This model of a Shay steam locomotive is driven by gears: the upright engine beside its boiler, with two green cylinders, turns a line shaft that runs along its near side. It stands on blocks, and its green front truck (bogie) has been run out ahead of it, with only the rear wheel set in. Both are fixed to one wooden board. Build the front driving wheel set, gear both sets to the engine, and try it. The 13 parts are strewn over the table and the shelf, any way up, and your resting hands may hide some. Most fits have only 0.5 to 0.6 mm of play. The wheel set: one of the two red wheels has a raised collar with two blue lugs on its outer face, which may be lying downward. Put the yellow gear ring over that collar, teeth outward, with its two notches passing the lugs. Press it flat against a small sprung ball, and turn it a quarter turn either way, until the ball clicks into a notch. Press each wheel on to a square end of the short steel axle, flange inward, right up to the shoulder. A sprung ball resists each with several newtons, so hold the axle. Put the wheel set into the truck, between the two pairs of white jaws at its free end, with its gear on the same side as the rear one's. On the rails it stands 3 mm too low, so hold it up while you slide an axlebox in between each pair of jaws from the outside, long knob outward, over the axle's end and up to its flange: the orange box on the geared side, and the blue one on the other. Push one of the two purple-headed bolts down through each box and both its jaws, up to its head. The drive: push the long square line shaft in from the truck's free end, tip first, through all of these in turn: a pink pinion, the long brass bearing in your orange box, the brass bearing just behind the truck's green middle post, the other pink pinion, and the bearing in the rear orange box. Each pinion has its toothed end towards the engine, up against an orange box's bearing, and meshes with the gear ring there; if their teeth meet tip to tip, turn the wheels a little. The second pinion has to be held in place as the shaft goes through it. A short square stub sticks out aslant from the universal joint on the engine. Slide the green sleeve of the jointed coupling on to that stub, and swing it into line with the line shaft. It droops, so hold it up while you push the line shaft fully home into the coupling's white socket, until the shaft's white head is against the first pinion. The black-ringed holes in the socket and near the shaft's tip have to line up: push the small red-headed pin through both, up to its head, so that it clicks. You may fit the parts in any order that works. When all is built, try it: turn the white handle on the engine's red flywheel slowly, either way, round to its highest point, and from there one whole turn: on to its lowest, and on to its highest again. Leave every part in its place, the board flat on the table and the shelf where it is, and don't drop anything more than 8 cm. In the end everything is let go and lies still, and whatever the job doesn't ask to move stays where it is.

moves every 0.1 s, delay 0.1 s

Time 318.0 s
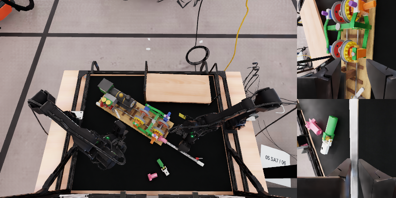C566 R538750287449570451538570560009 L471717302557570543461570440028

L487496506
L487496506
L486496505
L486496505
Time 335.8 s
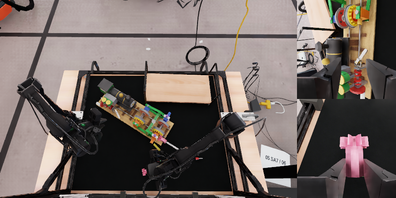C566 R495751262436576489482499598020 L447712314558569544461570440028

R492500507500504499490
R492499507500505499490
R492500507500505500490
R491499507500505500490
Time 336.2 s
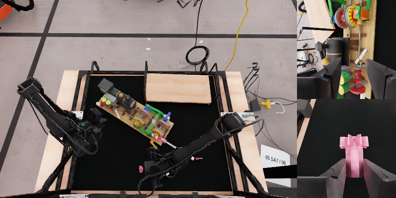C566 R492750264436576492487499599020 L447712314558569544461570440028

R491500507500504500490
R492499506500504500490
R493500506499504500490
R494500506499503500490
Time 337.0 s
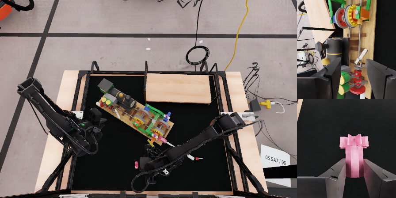C566 R486750269435576498497500600020 L447712314558569544461570440028

R497504503
R497503501
R497503501500501500490
R497503503
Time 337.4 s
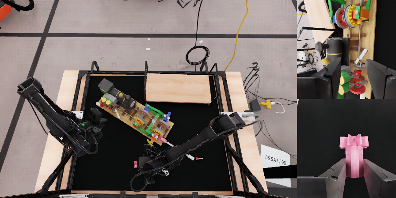C566 R485751269435576499498499600020 L447712314558569544461570440028

R497504502500502500490
R498505502
R497504502500502500490
R498504502
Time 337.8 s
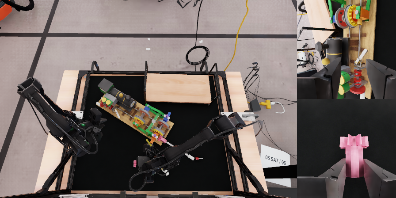C566 R484753270436577501500499600020 L447712314558569544461570440028

R497503503500502500490
R498501502
hold
hold
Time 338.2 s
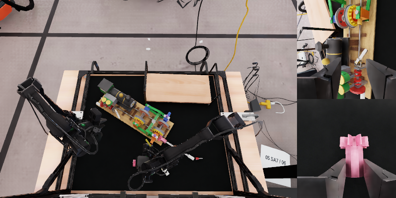C566 R484754271435576502502499600020 L447712314558569544461570440028

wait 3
R500504500
R499507500
R500508500
R500505501
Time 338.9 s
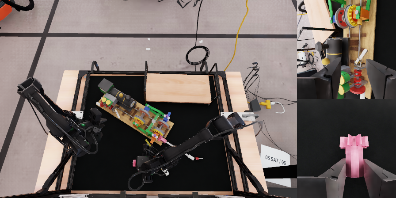C566 R484756271436576502502499600020 L447712314558569544461570440028

R500504500
R500503500
R500504499
R500505499
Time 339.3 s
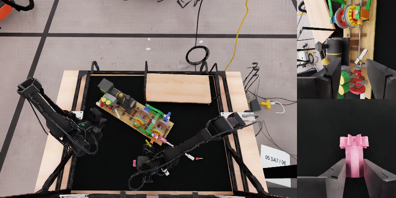C566 R484757271436576502502499600020 L447712314558569544461570440028

R500505500
R500505500
R500505500
R500504500
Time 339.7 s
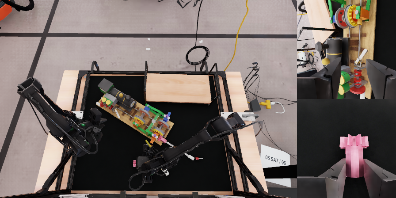C566 R484759271436576502502499600020 L447712314558569544461570440028

R500505500
R500504500
R500505500
R500503500
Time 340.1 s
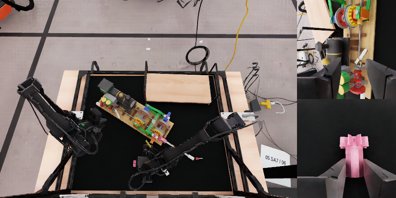C566 R484761271436576502502499600020 L447712314558569544461570440028

hold
hold
hold
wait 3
R500501500500500500514
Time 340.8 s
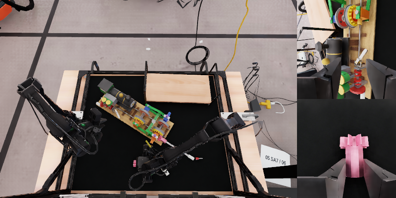C566 R484761271436576502502499600020 L447712314558569544461570440028

R500501500500500500512
R500500500500500500509
hold
hold
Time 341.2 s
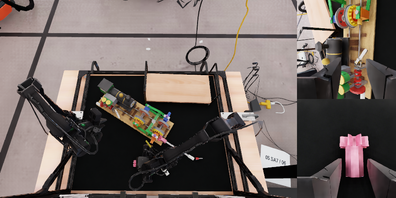C566 R484762271436576502502499600031 L447712314558569544461570440028

hold
R503497499 L504502497499498500510
R506494499 L508505493497497502510
R507492500 L510506491495497502507
R507493501 L511507491495497502500
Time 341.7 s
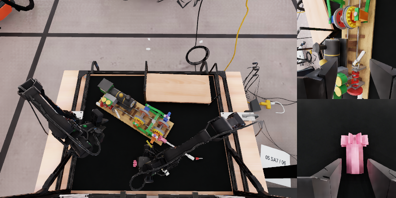C566 R485760271435576502502499600031 L449713313555571544462568437037

R508494500 L511506491496497502500
R506496500 L508504493497498502500
R508494501 L507504493496498502500
R510493502 L509506492496497502500
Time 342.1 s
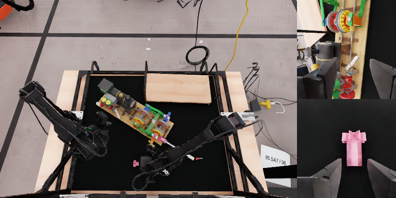C566 R488757271435576502502499600031 L452715310552575542462564433038

R512492502 L511507490496496502500
R511491502 L511506490496496502500
R511491502 L510506491495497502500
R511491502 L510506491495497502500
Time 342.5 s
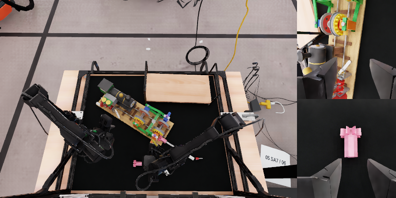C566 R492754271435576502502499600031 L456718306547578540464559427038

R510493501 L509505492496497502500
R511494502 L508506492497497502500
R512493503 L508505492496497502500
R513492504 L509505492496497502500
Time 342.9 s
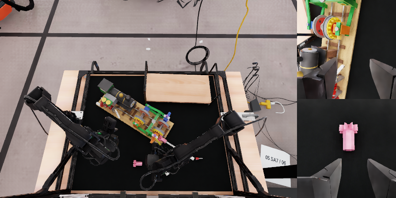C566 R496750272435576502502499600031 L460721303543582538466553422038

R513492503 L509506492496497502500
R513493504 L509506492496497502500
R513493505 L509505491496497502500
R513493504 L509505492496497502500
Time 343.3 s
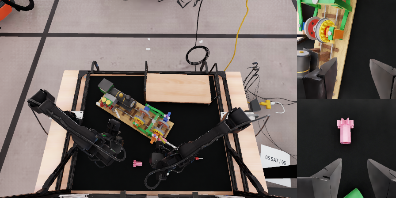C566 R501747274435576502502499600031 L463723299539585535468548418038

R511494503 L508505493497498502500
R511494503 L508505493497498502500
R513493503 L508505492496497502500
R513493504 L510505492496497502500
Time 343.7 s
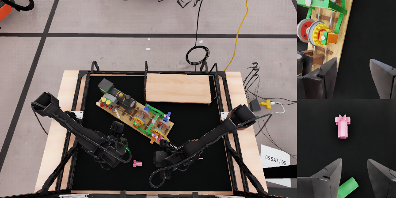C566 R506744275435576502502499600031 L466725296535588532470543415038

R513493504 L509506492496497502500
R513493504 L509506492496497502500
R513493504 L509505492496497502500
R513493503 L509505491496497502500
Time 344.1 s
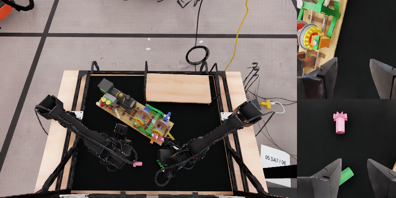C566 R511741277435576502502499600031 L470727293531591529473538411038

R511494503 L507505492497498502500
R511493504 L508505493497498502500
R512493504500500499500 L509505492496497502500
R513493504 L509506491496497502500
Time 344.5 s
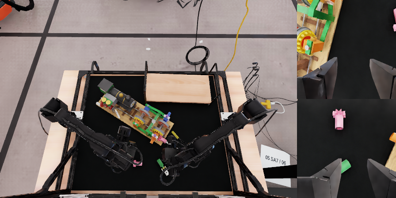C566 R515738278435576502502499600031 L473729290527593526475533409038

R513493504 L509505492496497502500
R513493504 L509505492496497502500
R513494504 L509505492496497502500
R513493504 L509505491496497502500
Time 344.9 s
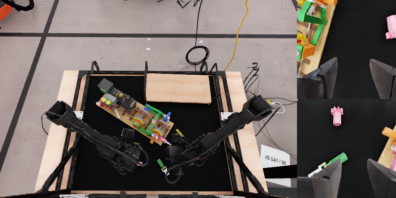C566 R520735279435576502502499600031 L476731288524594522478528407038

R512494504 L508505493496498502500
R512494504 L508504493496498502500
R512493503 L508505492497497502500
R513493504 L509505491496497502500
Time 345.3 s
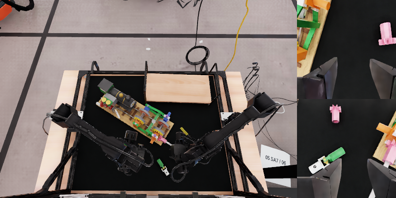C566 R525732281435576502502499600031 L480734284520596518481522404038

R514494505 L510505491496497501500
R513493504 L509505492496497502500
R513492503 L509505492496497502500
R513493504 L509506491496497502500
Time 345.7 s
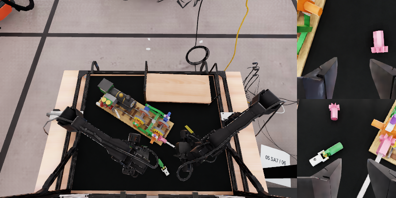C566 R529729282435576502502499600031 L483735281517597515484517403038

R511494504 L508505493497498502500
R511494504 L508505493497498502500
R512493504 L508505492496497502500
R513493504 L509505492496497502500
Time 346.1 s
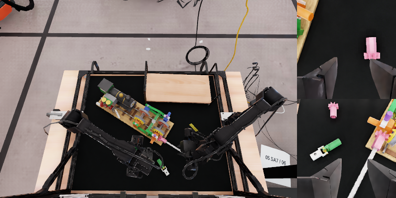C566 R534727284435576502502499600031 L486738278514598510487512402038

R513494504 L509506492496497502500
R513493504 L509506492496497502500
R513493504 L509506491496497502500
R513493504 L509506491496497502500
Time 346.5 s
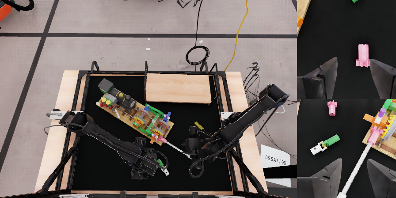C566 R539723285435576502502499600031 L490740275510599505492506400038

R511494504 L508505493497498502500
R511494503 L506507495498498501500
R512494503 L504508496
R513493504 L504509496498499501500
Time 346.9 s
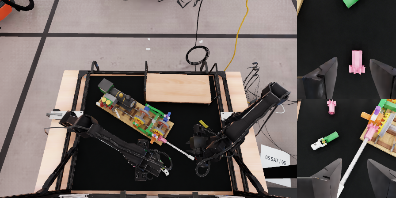C566 R544720287435576502502499600031 L492743273509600502495503400038

R513492504 L504508496
R512493504 L504508497498499501500
R510493503 L504507497
R509494504500500499500 L503506497499499501500
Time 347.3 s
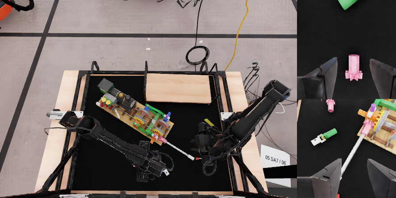C566 R548718288435576502502499600031 L494746272507600501496501400038

R509495503 L503505498
R508495503 L503505497499499500500
R505497501 L502504498
R504497501 L501502499
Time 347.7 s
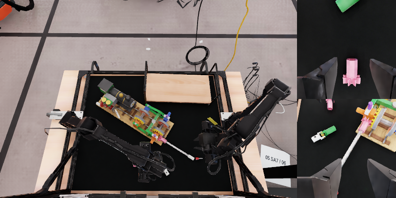C566 R551716289436577502502499600031 L495748271507600500497500400038

R505497501
R505496502
R505496502
R505497501
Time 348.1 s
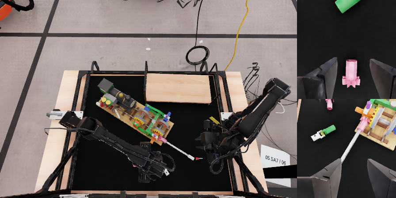C566 R553715290436577502502499600031 L495748271507600500497500400038

R504498501
R504497501
R504498501
R504497501
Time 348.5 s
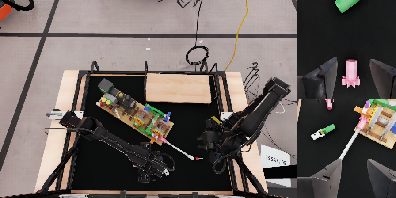C566 R555714290436577502502499600031 L495748271507600500497500400038

R504497501
R504497502
R504498502
R504498501
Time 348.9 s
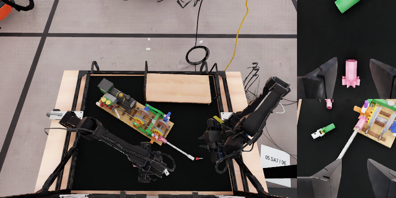C566 R556713291436577502502499600031 L495748271507600500497500400038

R504497501
R503498501
R502499500
hold
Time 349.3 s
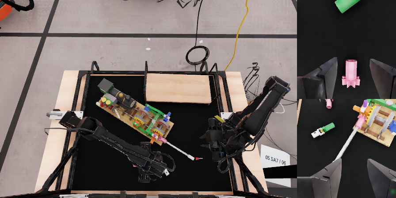C566 R557712291436577502502499600031 L495748271507600500497500400038

hold
hold
hold
L495504501
L491508500
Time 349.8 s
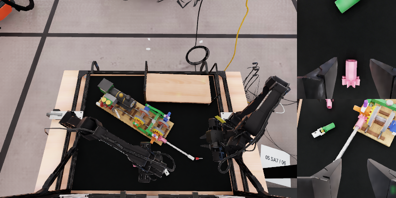C566 R558712291436577502502499600031 L495749271507600500497500400038

L488510500
L491506499
L491506500
L490507500
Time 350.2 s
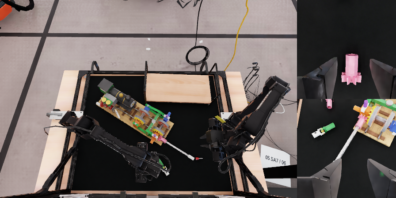C566 R558712291436577502502499600031 L490752271507600500497500400038

L489509500
L491507500
L494509499
L495511499
